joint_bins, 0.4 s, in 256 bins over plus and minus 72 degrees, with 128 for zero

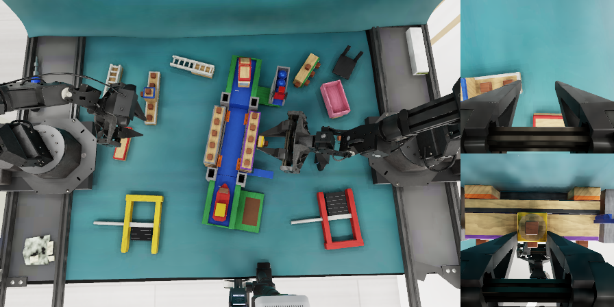R joints 3 9 62 20 -41 172, 19 -85 63, 16 85 -51, -98 19 0, 30. L joints 33 -25 67 -41 31 75, 67 239 73, -7 -49 -87, -99 17 -1, 37. Camera -164 7 800, 21 0 -98, -2 -100 0

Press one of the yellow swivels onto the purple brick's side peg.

127 128 126 128 130 128 63 128 128 128 128 128 128 148
